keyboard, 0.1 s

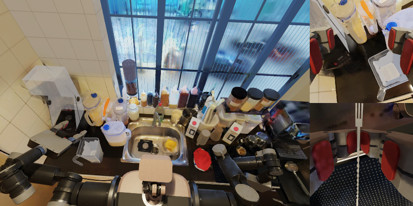R 626 1205 234, 0 100 0, -92 0 39, 17. L -468 812 485, 5 62 78, 86 37 -35, 105. Camera 1222, 2 76 65, 100 -2 0

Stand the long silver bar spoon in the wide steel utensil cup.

R> f2 z2
